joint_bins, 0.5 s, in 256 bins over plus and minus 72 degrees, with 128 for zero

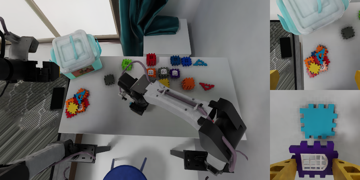R joints 54 116 89 -61 1 -10, 231 1 60, 2 2 -100, 89 -45 1, 43. L joints 12 76 97 -83 6 12, 273 348 309, 47 0 -88, -2 -100 -1, 94. Camera 54 -5 719, 36 6 -93, 6 -100 -4

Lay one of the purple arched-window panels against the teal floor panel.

128 128 127 129 128 128 76 128 128 128 128 128 128 255
